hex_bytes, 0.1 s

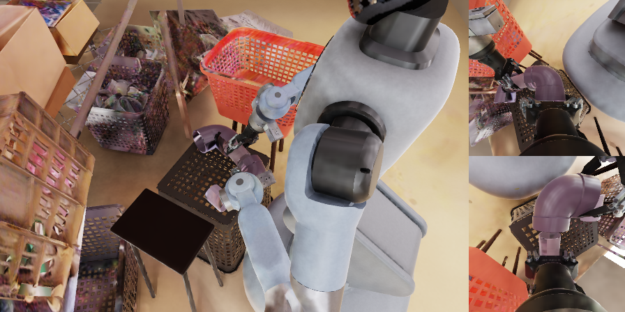R 5 932 738, -42 91 8, -78 -30 -55, 64. L 32 926 575, 2 83 55, 41 50 -76, 97. Camera 1334, 0 79 61, 100 0 0

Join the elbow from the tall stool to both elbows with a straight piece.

800800800800800800C6D7F37D882F800800800750
